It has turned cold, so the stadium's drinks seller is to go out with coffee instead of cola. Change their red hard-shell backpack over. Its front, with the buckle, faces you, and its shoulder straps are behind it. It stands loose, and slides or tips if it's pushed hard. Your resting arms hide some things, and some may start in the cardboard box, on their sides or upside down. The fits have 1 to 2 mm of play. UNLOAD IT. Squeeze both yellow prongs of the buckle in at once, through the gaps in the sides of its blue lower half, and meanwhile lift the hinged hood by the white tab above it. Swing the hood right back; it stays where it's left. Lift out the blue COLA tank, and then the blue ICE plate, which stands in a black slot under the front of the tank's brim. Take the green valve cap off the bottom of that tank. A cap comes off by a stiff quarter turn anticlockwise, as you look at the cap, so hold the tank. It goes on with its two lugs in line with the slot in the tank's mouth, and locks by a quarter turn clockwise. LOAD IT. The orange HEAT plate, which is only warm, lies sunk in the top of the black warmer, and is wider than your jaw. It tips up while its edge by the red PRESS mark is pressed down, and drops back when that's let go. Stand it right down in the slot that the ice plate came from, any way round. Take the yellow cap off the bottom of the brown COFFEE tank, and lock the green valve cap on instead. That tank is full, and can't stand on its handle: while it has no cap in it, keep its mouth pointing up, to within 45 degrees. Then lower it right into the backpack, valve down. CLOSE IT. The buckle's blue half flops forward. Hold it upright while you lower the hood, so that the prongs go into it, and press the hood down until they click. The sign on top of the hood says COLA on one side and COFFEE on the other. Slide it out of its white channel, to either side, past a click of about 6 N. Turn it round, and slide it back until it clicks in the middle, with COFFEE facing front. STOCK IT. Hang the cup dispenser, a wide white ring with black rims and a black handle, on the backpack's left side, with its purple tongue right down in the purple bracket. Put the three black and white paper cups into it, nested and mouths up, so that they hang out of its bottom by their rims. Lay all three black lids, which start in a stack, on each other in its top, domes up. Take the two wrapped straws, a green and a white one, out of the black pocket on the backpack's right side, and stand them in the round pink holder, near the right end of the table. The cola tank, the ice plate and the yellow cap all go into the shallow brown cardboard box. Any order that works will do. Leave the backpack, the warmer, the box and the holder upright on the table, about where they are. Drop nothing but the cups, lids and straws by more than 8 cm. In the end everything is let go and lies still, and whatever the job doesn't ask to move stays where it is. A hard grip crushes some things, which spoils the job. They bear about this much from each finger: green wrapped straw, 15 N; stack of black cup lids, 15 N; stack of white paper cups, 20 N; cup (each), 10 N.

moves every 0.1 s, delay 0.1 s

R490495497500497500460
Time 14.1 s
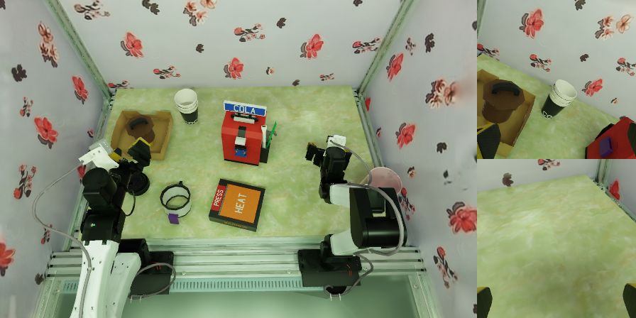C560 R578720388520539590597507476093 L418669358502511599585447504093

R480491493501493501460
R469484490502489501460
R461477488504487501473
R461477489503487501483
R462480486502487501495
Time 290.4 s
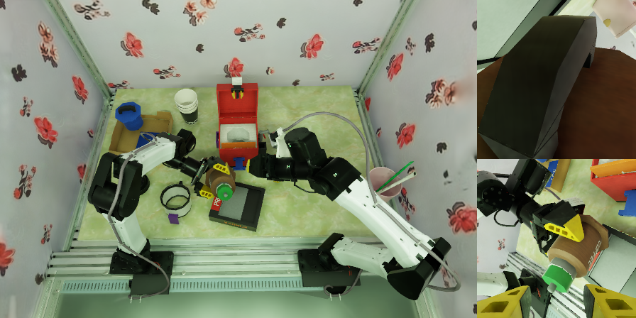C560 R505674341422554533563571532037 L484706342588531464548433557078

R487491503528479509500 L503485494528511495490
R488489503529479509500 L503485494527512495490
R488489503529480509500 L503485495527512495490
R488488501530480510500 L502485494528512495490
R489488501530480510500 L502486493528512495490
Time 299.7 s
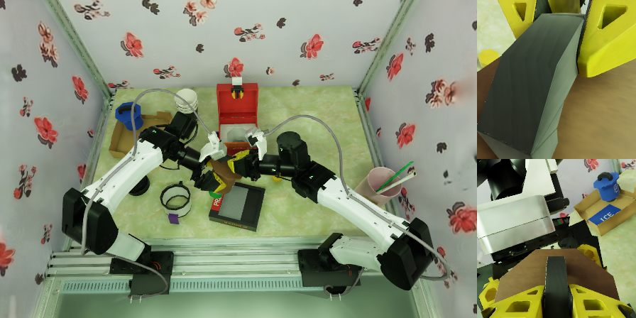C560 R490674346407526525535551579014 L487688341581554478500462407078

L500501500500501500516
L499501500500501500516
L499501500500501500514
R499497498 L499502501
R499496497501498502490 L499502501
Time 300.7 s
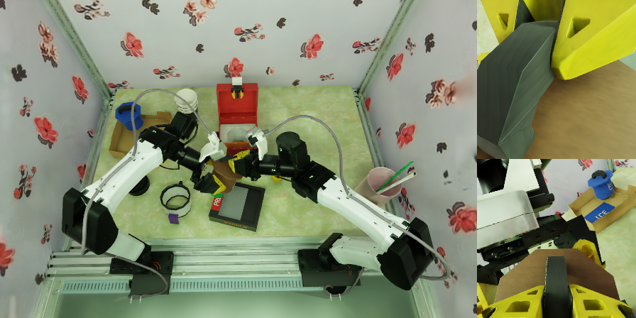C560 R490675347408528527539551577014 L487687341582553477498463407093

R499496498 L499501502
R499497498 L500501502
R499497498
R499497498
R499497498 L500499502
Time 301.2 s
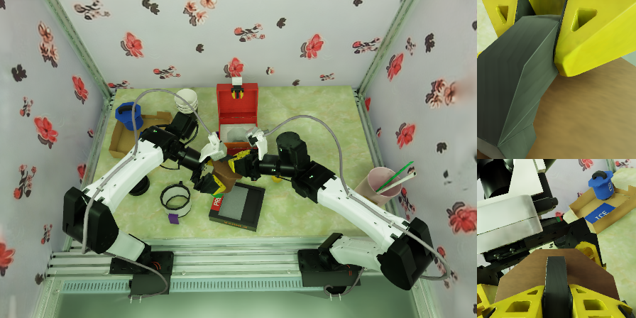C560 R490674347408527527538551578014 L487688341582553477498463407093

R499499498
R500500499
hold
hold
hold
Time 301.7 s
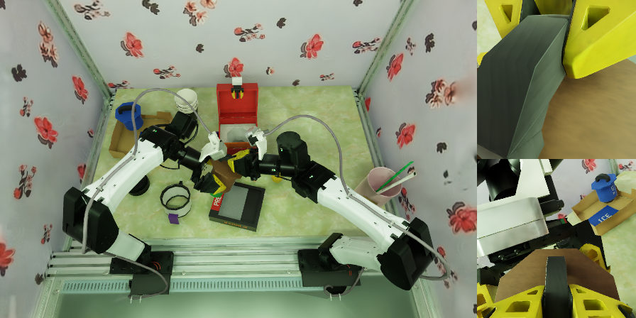C560 R490674347407526527536550578014 L487687341582553477498463407093

R501502500
hold
hold
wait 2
L493496502
L486491504
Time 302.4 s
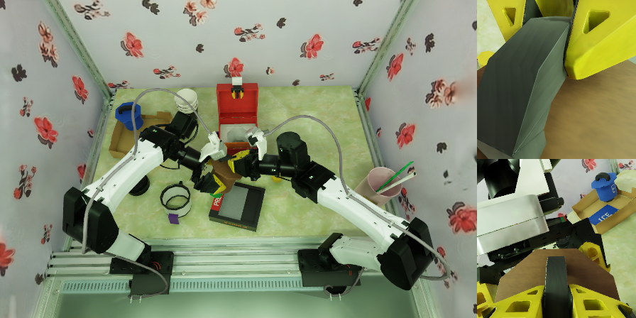C560 R490674347407526526537551578014 L487687341581554477499463407093

L476484506
L467479507
L474485500
L474490497501499499500
L472494495503496499500
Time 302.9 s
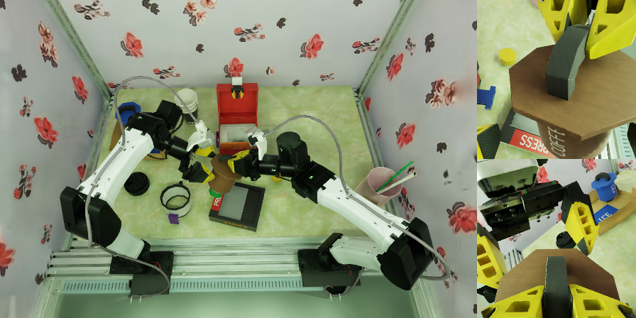C560 R490674347407526526537551578014 L477682347581556482504465406093

R506500500504500499490 L472498501507490499500
R513500501507501499490 L473503502512486499500
R521498500514501499490 L477508503514483500500
R527495502519502500490 L479509513516481499500
R526492502523502500490 L477510522517478499500
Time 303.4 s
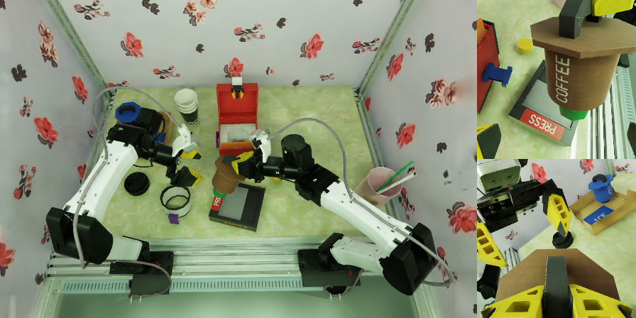C560 R497675346408524531539542582014 L466684347582557504522474406093

R522488502525502499490 L474511526518478499500
R516485502526501499490 L473511526519477499500
R513483503527502499490 L472509527520478499500
R511481504527503500490 L472508525521478499472
R510479505527504500490 L472506525521478498472
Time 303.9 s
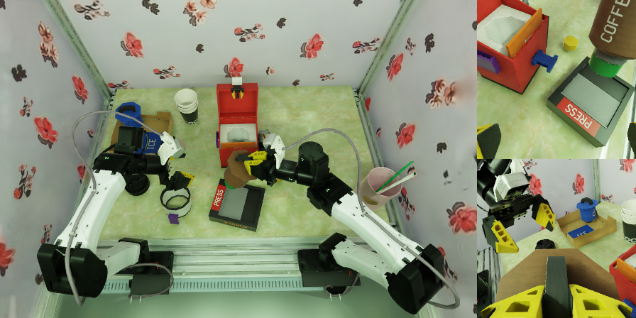C560 R502672346408516537539518590014 L455691353577554535548489413072

R509476508527505500490 L480501520517484498485
R508474510527507501490 L489495516514491499500
R507473512527508501490 L495492513511495499500
R508474514527510501490 L496495509508497500500
R507474516527511502490 L497497506507498500500
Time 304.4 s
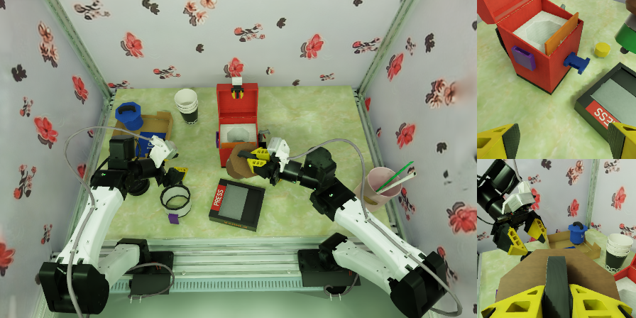C560 R504666347409504542541494591014 L452691356573549547556495417064

R507475516527513502490 L497498504506498500500
R507479520527515502490 L497498503505498500500
R508483525526517501490 L498497503504499500500
R503490536521519498490 L499497503503500500500
R498497546516521496490
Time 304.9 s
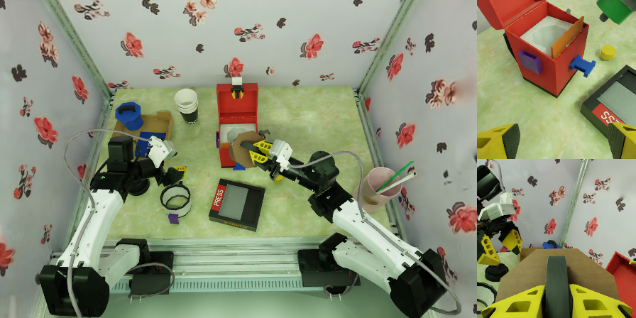C560 R505664354415493552552471581014 L451690358572547551557500418064

R498498539511518497490
R496495540507518496490 L500502499
R493488541506518497490 L500502499
R491485541505517497490 L500502499
R490488541504517496490 L501501499
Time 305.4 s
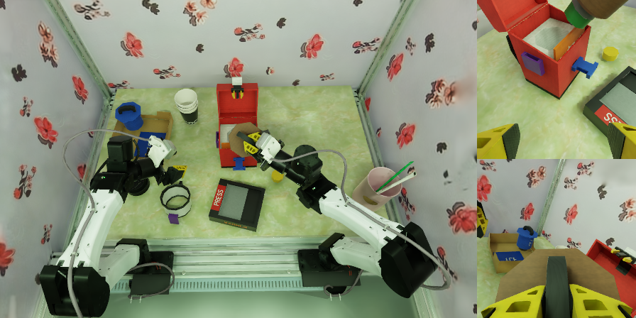C560 R500670366422500563559466573014 L451690358572547551558500418064

R492489537503516496490
R492492534502515496490
R493495530500514496490 L501501499
R496497524500511496490
R498500521499510496490
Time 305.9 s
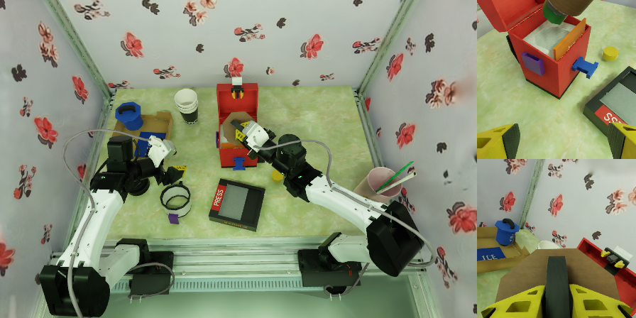C560 R496670375430503571566464566014 L451690358572547551558500418064

R499501519498508496490
R499502518497507496490
R498502517497506497490
R498503516497506497490
R498503517497506497490
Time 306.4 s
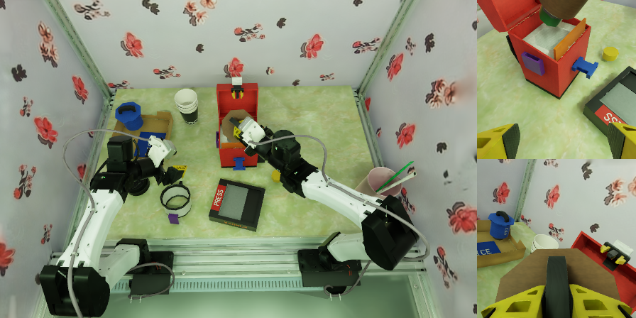C560 R495672378432508573566464566014 L451690358572547551558500418064

R499502516497506498490
R500499514498506498490
R501497512499506499490
R501496512499505500490
R501496511500505500490
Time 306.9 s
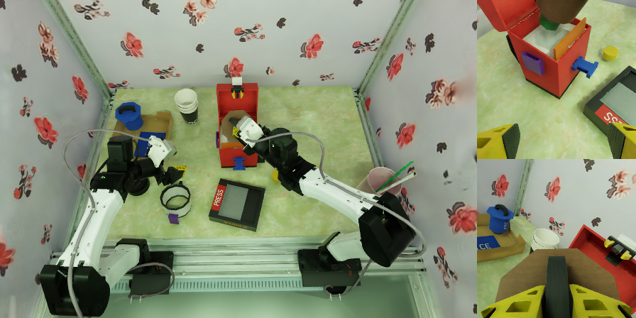C560 R495674379433511574567464566014 L451690358572547551557500418064

R501495511500505500490
R501496509500504500490
R501497506500503500490
R501500503
hold
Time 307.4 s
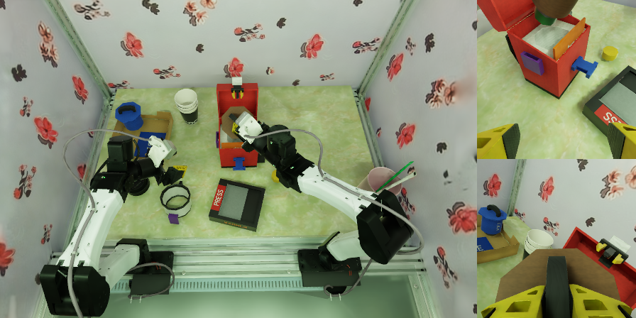C560 R495672382436511576569464563014 L451690358572547550557499418064

hold
hold
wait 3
R500503502497500501490
R500506505495500501490
R499509509492499502490
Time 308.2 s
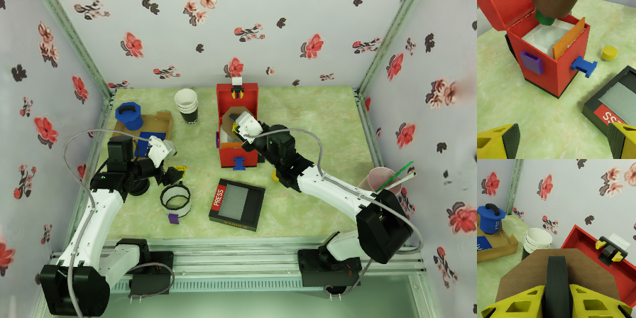C560 R495674382437513576570466563014 L451690358573547550557499418064

R498510512489499502490
R500508513487499502490
R500506511485498502490
R499505509484497501490
R498506508483496501490
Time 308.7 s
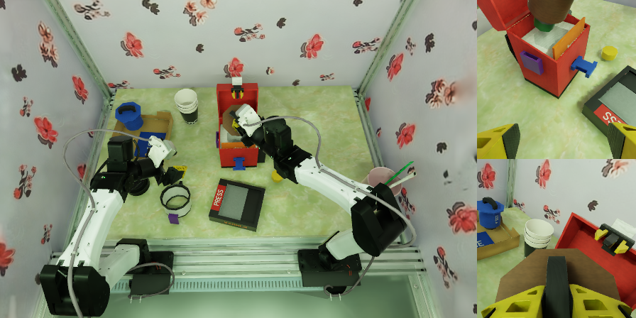C560 R495675388438521576572476565014 L451690358573547550557499418064

R498510507483496500490
R498513506482496500490
R498515505481496499490
R498514505481496499490
R498514505481496499490
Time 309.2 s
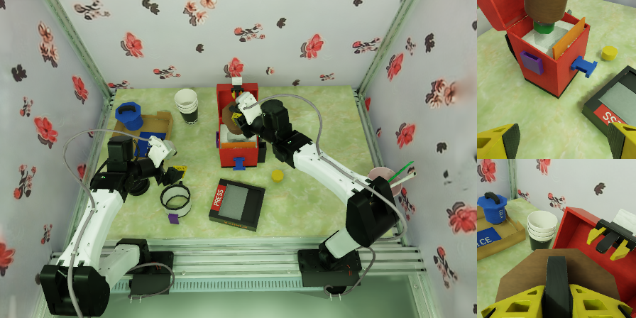C560 R495675393438536570572489569014 L451690358573547550557499418064

R499516504481496500490
R499521502482496500490
R499525500483496500490
R498525498485496500490
R498518496489496500490
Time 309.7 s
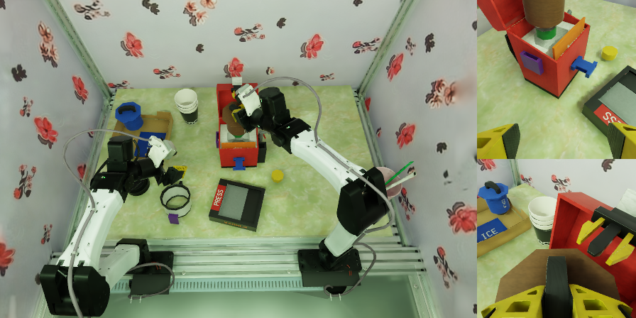C560 R495680396438546563571500570014 L451690358573547550557499418064

R499513495492497500490
R499510495495497501490
R499510496496497501490
R499512496496497501490
R499515497496497501490
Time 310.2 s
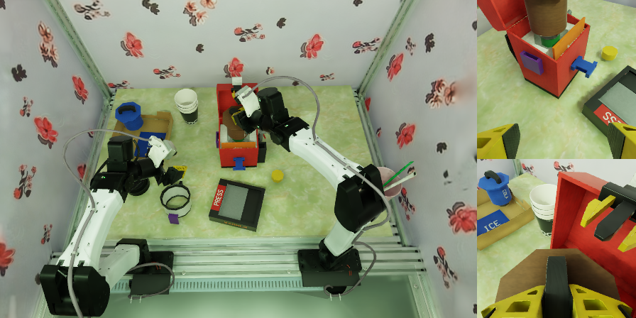C560 R495683396438549561571503570014 L451690358573547550557499418064

R499515497496497501490
R499515497497497501490
R499513496497497501490
R499513496497497501490
R499512496497497501490
R499513496497497501490
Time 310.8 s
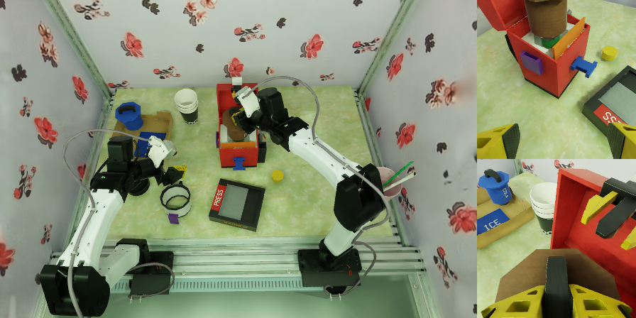C560 R495684396437550560570503571014 L451690358573547550557499418064

R499510497498498501490
R499506498
hold
R499498501
R500498501
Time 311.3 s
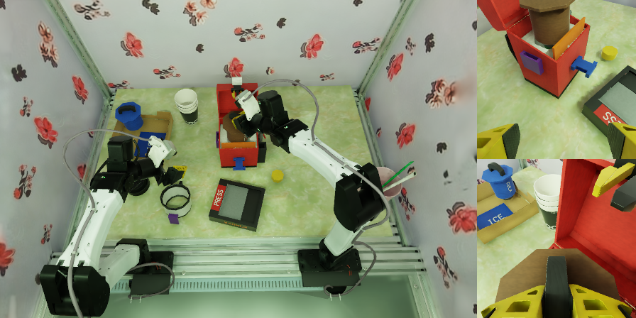C560 R494686395436550558569505572014 L451690358573547550557499418064

hold
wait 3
R502502500
R502503500
R503505501
R502505501500500499490
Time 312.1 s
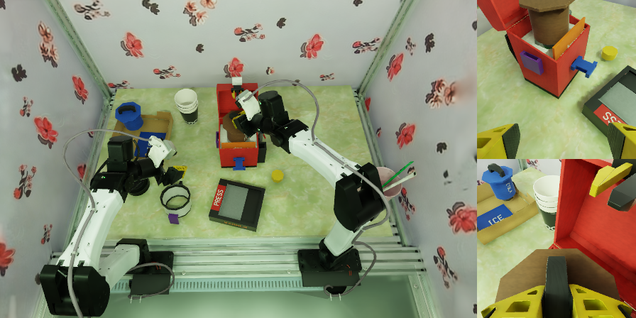C560 R495688395436551558570505572014 L451690358573547550557499418064

R501506500
R500507500
R500507500
R500507500
R500507501
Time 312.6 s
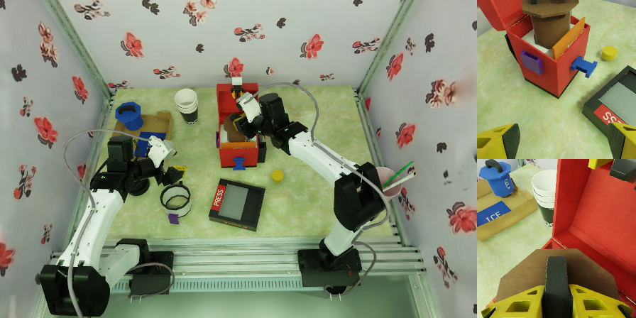C560 R495690395436550558570505572014 L451690358573547550557499418064

R500507500
R500509500
R500510500
R500509500
R499510501
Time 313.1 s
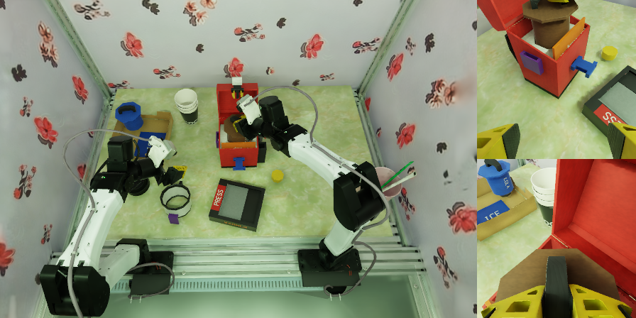C560 R495693395436550558570505572014 L451690358573547550557499418064

R500510501
R500509500
R500509500
R499509500
R499509500
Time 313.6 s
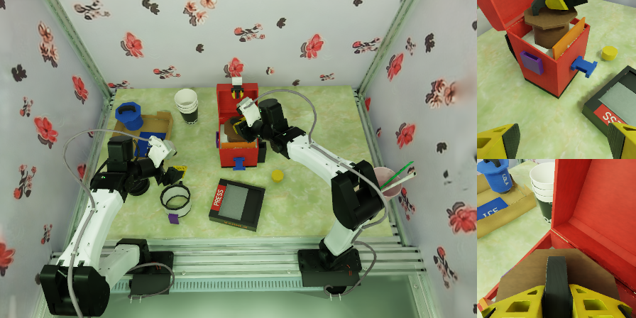C560 R495696395436550558570505572014 L451690358573547550557499418064

R499510500
R500510500
R499509500
R499507500
R499505500
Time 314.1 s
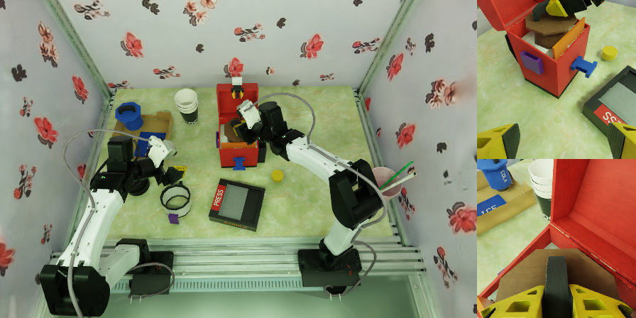C560 R495698395436550558570506572014 L451690358573547550557499418064

R500503500
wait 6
R500503500
R500504500
R500504500500500500523
R500503500500500500523
R500503499499500499519
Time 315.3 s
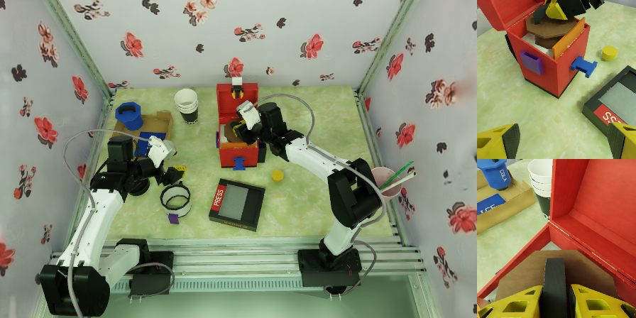C560 R495698396436548559570505572035 L451690358573547550557499418064

R501507497497500498500
R502510496496500498500
R502509496496500498500
R502509496496500498500
R502509496496500498500
R502509496496500498500
R502509496497500498500
R501507497497500498500
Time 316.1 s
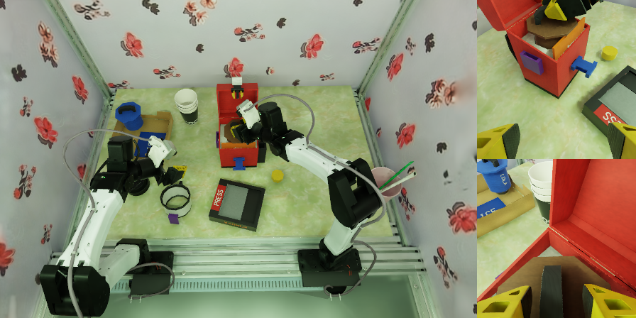C560 R495698396436549559570505572035 L451690358573547550557499418064

R501506498
R501504499
hold
hold
hold
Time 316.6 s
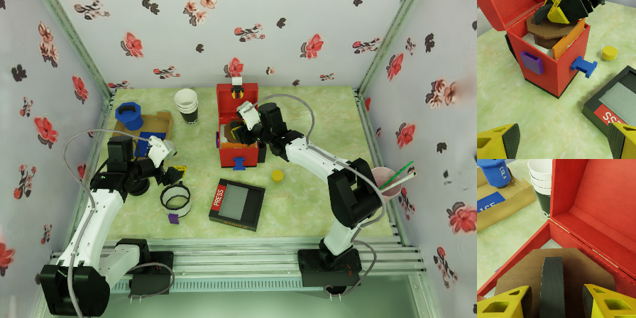C560 R495700395436551558570506572035 L451690358573547550557499418064

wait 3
R505495495 L511506499498502502500
R510491491 L521512499496504505500
R518485483 L532518500491504508500
R525474477 L535521504488501510500
R525469477503500502500 L528519506489497510500
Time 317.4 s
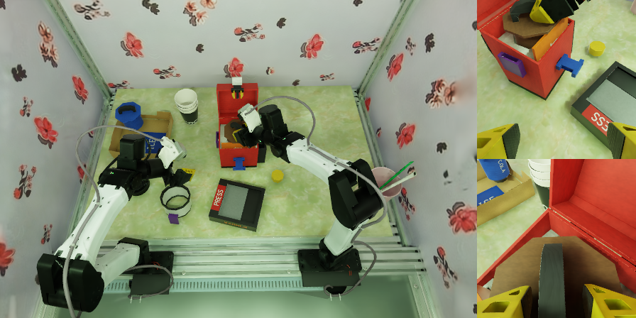C560 R500700391438553557571506571035 L463695356574555538548496412064

R524461481505504502500 L527518507488493511500
R524460485506507502500 L528516507488491511500
R525463488505509501500 L529514506488491510500
R523465497505513501500 L530514503490492509500
R521468505505517501500 L530515499492494508500
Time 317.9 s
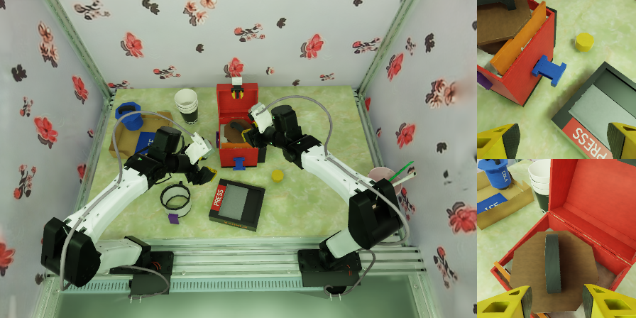C560 R506689387440550562573504568035 L477698357569566531549490413064

R519469510505520502500 L533514496494496507500
R517462513507521504500 L534513493496497506500
R515453514510521505500 L535511493497498505500
R514448515512521506500 L536510494499499504500
R515448516512521507500 L537509495501500503500
